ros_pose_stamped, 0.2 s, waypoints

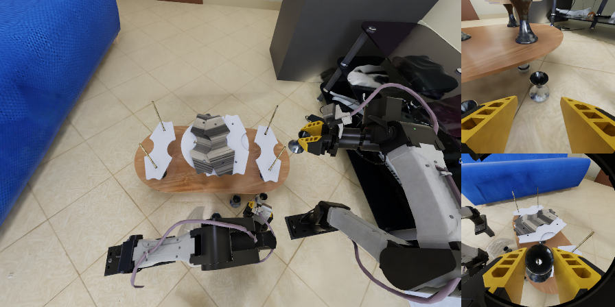R 224 -224 439, 46 79 -41, 86 -51 -1, 35. L 105 -142 75, 77 -52 -37, -57 -82 -2, 60. Camera -31 75 835, 48 -15 -86, -17 -98 8
right_pose: {position: {x: 0.2239, y: -0.2235, z: 0.4386}, orientation: {x: -0.729, y: -0.414, z: -0.472, w: 0.273}}
right_gripper: {position: 0.0352}
left_pose: {position: {x: 0.1047, y: -0.1415, z: 0.0753}, orientation: {x: 0.788, y: -0.251, z: 0.539, w: 0.161}}
left_gripper: {position: 0.0603}

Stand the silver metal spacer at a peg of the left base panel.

right_pose: {position: {x: 0.2239, y: -0.2235, z: 0.4386}, orientation: {x: -0.729, y: -0.413, z: -0.472, w: 0.273}}
right_gripper: {position: 0.0000}
left_pose: {position: {x: 0.1047, y: -0.1415, z: 0.0752}, orientation: {x: 0.788, y: -0.250, z: 0.539, w: 0.162}}
left_gripper: {position: 0.0593}
